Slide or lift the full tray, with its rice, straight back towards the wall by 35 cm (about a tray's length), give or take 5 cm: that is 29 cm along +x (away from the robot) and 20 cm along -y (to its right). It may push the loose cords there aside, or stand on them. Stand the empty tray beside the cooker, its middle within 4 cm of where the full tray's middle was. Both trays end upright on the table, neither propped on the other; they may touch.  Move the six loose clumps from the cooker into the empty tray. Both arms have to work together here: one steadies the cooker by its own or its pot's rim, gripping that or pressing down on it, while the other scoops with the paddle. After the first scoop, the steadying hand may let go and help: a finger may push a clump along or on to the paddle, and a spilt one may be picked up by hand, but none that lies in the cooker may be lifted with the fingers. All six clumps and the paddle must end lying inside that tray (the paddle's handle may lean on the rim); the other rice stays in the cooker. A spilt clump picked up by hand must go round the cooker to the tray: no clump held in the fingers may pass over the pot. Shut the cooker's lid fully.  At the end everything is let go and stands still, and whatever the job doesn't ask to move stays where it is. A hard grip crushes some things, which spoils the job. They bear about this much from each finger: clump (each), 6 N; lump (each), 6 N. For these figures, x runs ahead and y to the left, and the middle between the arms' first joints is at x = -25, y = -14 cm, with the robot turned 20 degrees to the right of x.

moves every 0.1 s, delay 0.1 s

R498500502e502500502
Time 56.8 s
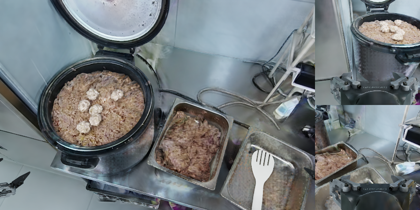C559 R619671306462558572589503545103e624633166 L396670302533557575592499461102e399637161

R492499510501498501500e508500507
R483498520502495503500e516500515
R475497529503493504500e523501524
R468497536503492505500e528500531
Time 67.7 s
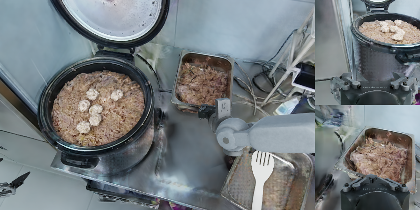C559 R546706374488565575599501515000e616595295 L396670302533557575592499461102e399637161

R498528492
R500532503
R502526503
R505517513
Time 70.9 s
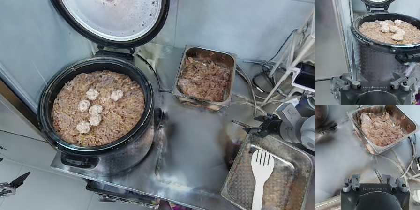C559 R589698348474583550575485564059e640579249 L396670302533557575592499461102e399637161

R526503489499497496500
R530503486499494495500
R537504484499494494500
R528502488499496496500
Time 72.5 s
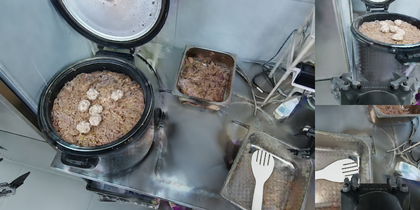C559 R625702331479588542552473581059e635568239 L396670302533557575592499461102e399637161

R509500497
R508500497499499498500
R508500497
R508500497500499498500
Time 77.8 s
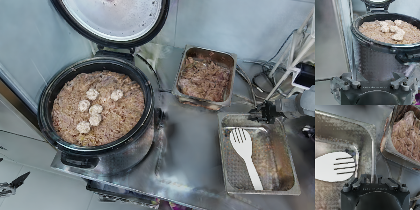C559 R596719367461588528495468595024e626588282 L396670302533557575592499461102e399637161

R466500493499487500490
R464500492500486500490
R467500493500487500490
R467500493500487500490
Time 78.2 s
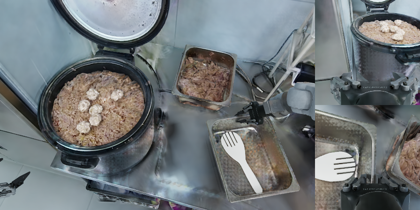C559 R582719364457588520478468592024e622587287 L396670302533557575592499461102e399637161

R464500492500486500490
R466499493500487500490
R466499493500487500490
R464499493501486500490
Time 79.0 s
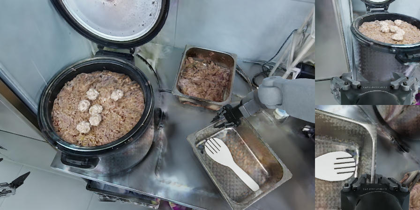C559 R557719357453588503446469578024e612588295 L396670302533557575592499461102e399637161

R461497499501488500490
R462497500501488500490
R462498499501488501490e487509511
R462498501501489501490e489511511
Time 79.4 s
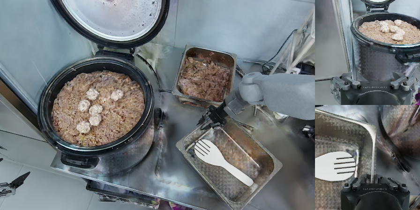C559 R542719354453588494433469568024e604589301 L396670302533557575592499461102e399637161

R461498502501490501490
R460496502501490501490
R460497503501491501490
R461499504500492500490e482513512
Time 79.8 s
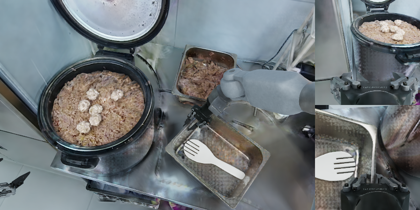C559 R528719354454588488424469558024e597593305 L396670302533557575592499461102e399637161

R464498505500493500490e487516510
R463499507501494501490
R462500508501494500490
R466501507500495500490
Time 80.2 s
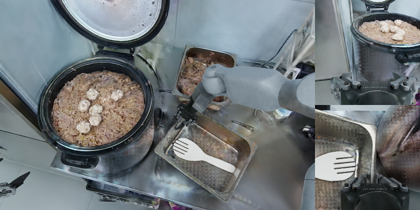C559 R517720354456588483420470551023e591597309 L396670302533557575592499461102e399637161

R472500507500496500490e489521508
R484500505e502521504
R489499504
R495498503500501501523
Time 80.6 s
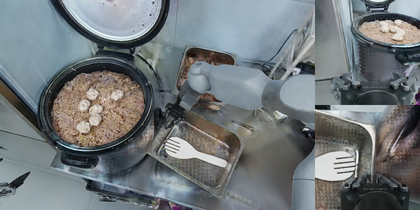C559 R507721356459589480416472546023e586604312 L396670302533557575592499461102e399637161

R496498502500500501523
R497498502500500501520
R499500500500500500507
hold
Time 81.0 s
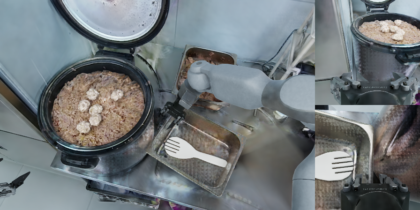C559 R506720357458589481417470547044e586604312 L396670302533557575592499461102e399637161

hold
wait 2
R502496500
R504493501
R509484504e516502495
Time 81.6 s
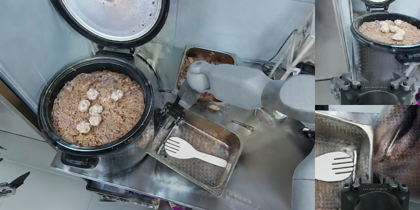C559 R506720356458589480417471547044e586604312 L396670302533557575592499461102e399637161

R512477506e521501494
R511474507
R512475506
R510480505
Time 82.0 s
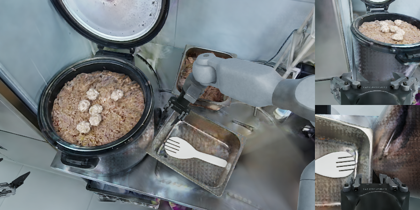C559 R510712358458589480416471547044e592603310 L396670302533557575592499461102e399637161

R508486505
R504494502e508505498
R502497501e507506499
hold
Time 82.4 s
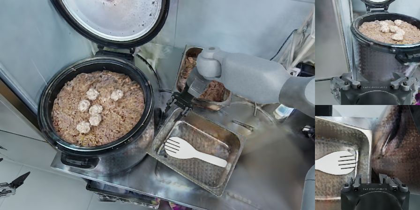C559 R512707359458589480416471546044e594602309 L396670302533557575592499461102e399637161

hold
R502500501
R502500501
hold
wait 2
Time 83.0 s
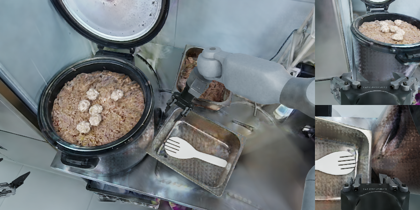C559 R512707359458589480417471547044e595602309 L396670302533557575592499461102e399637161

R503501500499502501500e504501499
R509502498498508502500e515503494
R517504495496515505500e530505487
R525506490493522507500e543508479
R534509487491528507500e552510470
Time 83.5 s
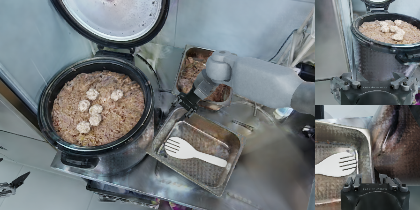C559 R516707359453587483423469556044e601603306 L396670302533557575592499461102e399637161

R540510482490531507500e557512461
R543509477489533507500e558513452
R545509472488535507500e557514445
R545510467487534506500e552514439
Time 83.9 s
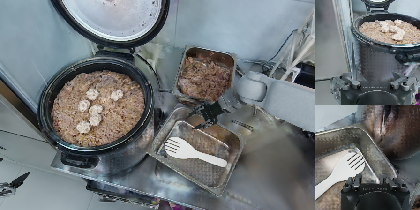C559 R532711355441581497460474588044e623608292 L396670302533557575592499461102e399637161

R542510461487532505500e544514436
R536509460488529504500e536512436
R530507459489525503500e528511441
R523506463490520502500e520509449
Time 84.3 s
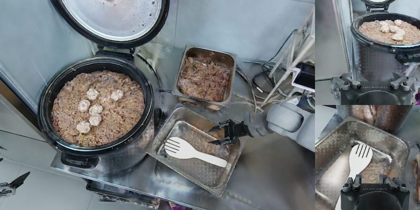C559 R553716340439578514511492599044e643614265 L396670302533557575592499461102e399637161

R515503471493515502500e513506461
R507501482496509502500e507503476
R501500491498503501500e502501491
R499499498
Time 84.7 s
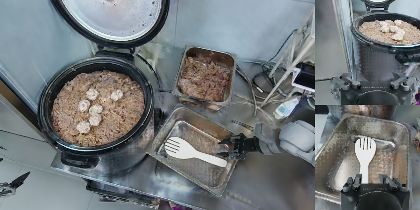C559 R559717330441578518530501595044e649616251 L396670302533557575592499461102e399637161

hold
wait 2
R495505499500500500508 L502499502
R491511498500500500508 L504497504500502500500
R484522495499501499506 L507495507500503500500e489478504
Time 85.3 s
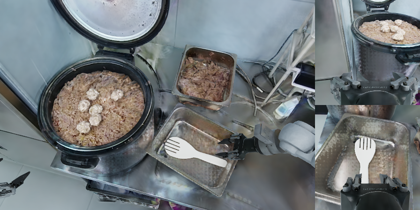C559 R559718330441578519530500595048e649616252 L397670302533557575592499460102e399636161

R480529494 L506494509501503500500e488471505
R484523492 L503499505
R485523495 L505496507500503500500
R482526501500501499500 L509493512500505500500e485482513
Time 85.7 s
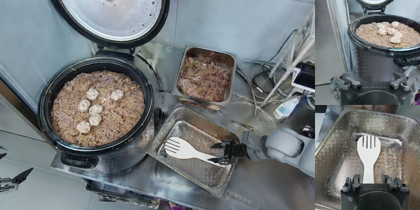C559 R552727329442579519531501595052e646618260 L399668305536556574590499457102e395629163

R482525500e487499532 L512491515500506501500e482479516
R486520500e487496529 L511493514500505501500
R495513502 L512491515500505500500
R499509501 L511491515500506500500
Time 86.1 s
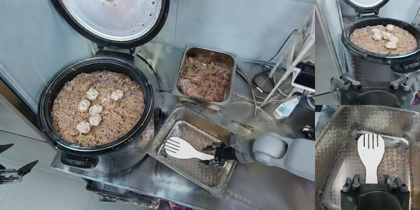C559 R546735329442579519532501595052e642618269 L404665311542556571587500450102e388625169

R501505501499500500460 L512490516501506500500
R501503500499500500460e496493508 L511491516501505500500
R500497501500500500460e497490506 L512490516500506500500e486492521
R499493501501500499470 L512489516500506500500e486492522
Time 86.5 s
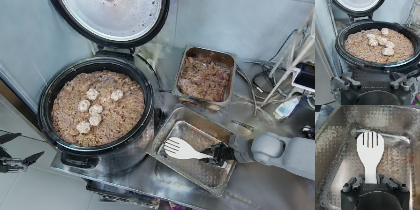C559 R546736330442579518532501595031e641617271 L409661318548556568582500443102e382624177

R497483501501501500470 L511491515500506501500
R496475501500502501470 L511491515501505500500
R496466502501505503490 L510492514501505500500
R496463502502507504490 L509492512500504500500
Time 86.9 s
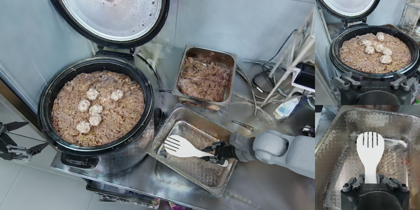C559 R545731330443580519533501594031e641614270 L414658323552556564577500437102e377622185

R498472501502506504490 L506493509500503500500
R498477501502505503490 L504495507500502500500
R499479501502505503490 L503497506501502500500
R498479501502504503490 L503497505
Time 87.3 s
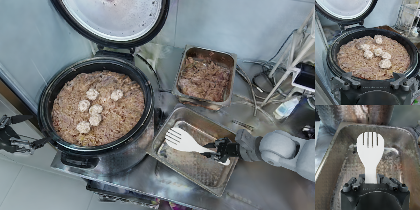C559 R545720330441577526541501591031e646613261 L416656327555556562574500433102e374622191

R499484501501504502490 L502497503
R499487501501503502490 L502498503500501500500
R499490500501502501490 L502498503
R500492501501502501490 L501498503
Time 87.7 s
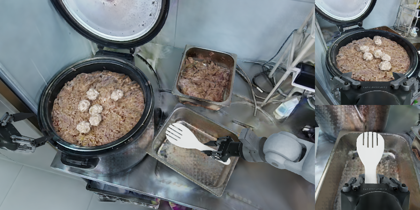C559 R544713330440574530546501589031e648613255 L418655328556556561573501432102e374621193

R499492501 L501498502
R500494501501502501490 L501498502500501500500
R500494501 L502497502
R500494500500502501490 L501498503
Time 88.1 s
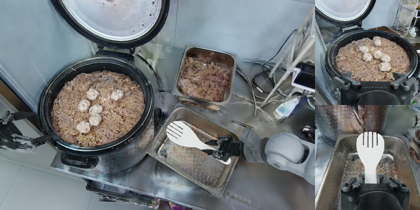C559 R544711330440573532548501588031e648613253 L418655329557556560573500431102e373621194

R499493501 L501498503
R499495501 L500498502
R500497502 L500498501
hold
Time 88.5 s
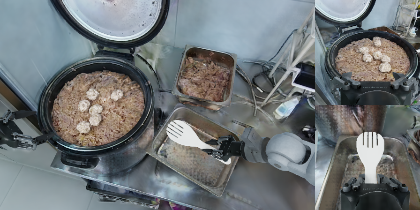C559 R544709330440573533549501587031e649613251 L419654329557556560572500431102e373621195

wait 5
R504500498 L501502501
R507500495 L501503501
R514502491 L503507500
R519504486 L504510500
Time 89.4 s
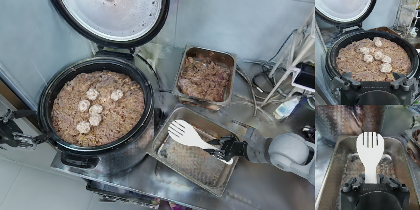C559 R547708329440573533550501587031e649614248 L419654330557556561573501431102e373621195

R517508488 L505512500
R512510492 L505513500
R505514495 L506513500
R502517498 L506513500
